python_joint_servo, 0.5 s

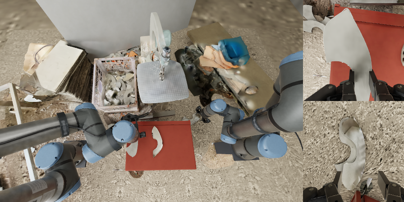R joints -24 -117 -154 2 88 131, 243 -343 173, 3 -1 -100, -91 -42 -3, 57. L joints -150 -82 -130 -55 91 -67, 77 155 400, 4 -2 -100, 10 -99 2, 23. Camera -2 76 1144, 38 -3 -93, -4 -100 2
right.servo_j([-0.412, -2.046, -2.694, 0.037, 1.536, 2.278])
right.gripper.move(0.057)
left.servo_j([-2.625, -1.435, -2.277, -0.964, 1.593, -1.169])
left.gripper.move(0.023)

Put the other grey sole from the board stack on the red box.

right.servo_j([-0.385, -2.226, -2.646, 0.158, 1.566, 2.384])
right.gripper.move(0.056)
left.servo_j([-2.741, -1.593, -2.133, -0.989, 1.571, -1.235])
left.gripper.move(0.000)
